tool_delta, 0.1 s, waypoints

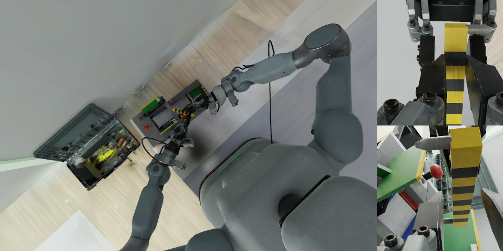R -17 943 121, -88 11 -45, -29 -89 35, 30. L 4 927 100, 43 19 88, 30 89 -34, 14. Camera 1283, 0 100 6, 100 0 0

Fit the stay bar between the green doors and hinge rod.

R500499508501499501501 L500500500500500499486
